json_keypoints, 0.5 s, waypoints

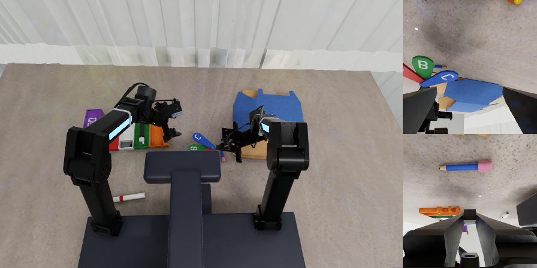R 322 -133 83, 1 75 -66, -100 1 0, 16. L 393 50 146, 18 -61 -77, 96 28 0, 83. Camera -97 -32 945, 49 -2 -87, -2 -100 1
{"right": {"points": [321.1, -222.9, 162.6, 340.4, -133.0, 83.5, 304.5, -132.5, 83.4]}, "left": {"points": [371.4, 123.7, 238.2, 442.2, 64.9, 145.5, 343.3, 35.6, 146.0]}}

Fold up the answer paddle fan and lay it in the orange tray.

{"right": {"points": [419.7, -120.5, 181.3, 407.7, -29.2, 103.7, 388.3, -33.9, 103.8]}, "left": {"points": [371.3, 123.5, 238.2, 442.3, 64.8, 145.4, 342.8, 35.2, 146.0]}}
